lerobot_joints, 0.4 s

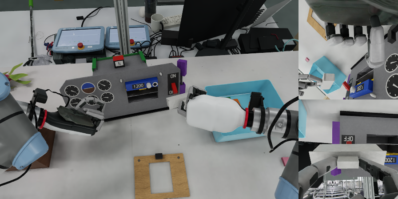R joints 44 -80 119 -190 -105 169, 573 -213 193, 76 19 -62, -24 97 1, 36, tips -6 79 237, -4 137 227, -24 81 150, -42 83 144, -64 89 139. L joints -47 -128 -99 38 134 266, 606 104 174, 74 -66 -13, -40 -27 -88, 0, tips 8 117 216, 3 130 219, 19 91 151, 38 92 152, 53 88 140. Camera 216 -44 794, 53 -4 -85, -6 -100 1
{"right_j1.pos": 43.7, "right_j2.pos": -79.5, "right_j3.pos": 118.5, "right_j4.pos": -189.7, "right_j5.pos": -105.0, "right_j6.pos": 169.0, "right_grip.pos": 35, "right_thumb_x.pos": -6.3, "right_thumb_y.pos": 78.9, "right_thumb_z.pos": 236.9, "right_index_x.pos": -4.0, "right_index_y.pos": 136.5, "right_index_z.pos": 227.0, "right_middle_x.pos": -23.6, "right_middle_y.pos": 80.8, "right_middle_z.pos": 149.6, "right_ring_x.pos": -42.3, "right_ring_y.pos": 83.3, "right_ring_z.pos": 144.2, "right_little_x.pos": -64.2, "right_little_y.pos": 88.5, "right_little_z.pos": 139.1, "left_j1.pos": -46.6, "left_j2.pos": -128.3, "left_j3.pos": -99.3, "left_j4.pos": 38.4, "left_j5.pos": 133.6, "left_j6.pos": 265.8, "left_grip.pos": 0, "left_thumb_x.pos": 8.3, "left_thumb_y.pos": 116.9, "left_thumb_z.pos": 216.0, "left_index_x.pos": 3.4, "left_index_y.pos": 129.7, "left_index_z.pos": 218.7, "left_middle_x.pos": 18.5, "left_middle_y.pos": 91.2, "left_middle_z.pos": 151.4, "left_ring_x.pos": 37.6, "left_ring_y.pos": 91.9, "left_ring_z.pos": 151.8, "left_little_x.pos": 52.7, "left_little_y.pos": 88.3, "left_little_z.pos": 140.5}

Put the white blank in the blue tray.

{"right_j1.pos": 62.6, "right_j2.pos": -91.5, "right_j3.pos": 120.2, "right_j4.pos": -190.6, "right_j5.pos": -124.0, "right_j6.pos": 186.6, "right_grip.pos": 0, "right_thumb_x.pos": -6.3, "right_thumb_y.pos": 78.8, "right_thumb_z.pos": 236.9, "right_index_x.pos": -4.0, "right_index_y.pos": 136.5, "right_index_z.pos": 227.0, "right_middle_x.pos": -23.6, "right_middle_y.pos": 80.8, "right_middle_z.pos": 149.6, "right_ring_x.pos": -42.3, "right_ring_y.pos": 83.3, "right_ring_z.pos": 144.2, "right_little_x.pos": -64.2, "right_little_y.pos": 88.5, "right_little_z.pos": 139.1, "left_j1.pos": -46.6, "left_j2.pos": -128.3, "left_j3.pos": -99.3, "left_j4.pos": 38.4, "left_j5.pos": 133.6, "left_j6.pos": 265.8, "left_grip.pos": 0, "left_thumb_x.pos": 8.3, "left_thumb_y.pos": 116.3, "left_thumb_z.pos": 216.4, "left_index_x.pos": 3.5, "left_index_y.pos": 129.1, "left_index_z.pos": 218.4, "left_middle_x.pos": 18.5, "left_middle_y.pos": 91.2, "left_middle_z.pos": 151.3, "left_ring_x.pos": 37.5, "left_ring_y.pos": 91.9, "left_ring_z.pos": 151.8, "left_little_x.pos": 52.7, "left_little_y.pos": 88.3, "left_little_z.pos": 140.5}
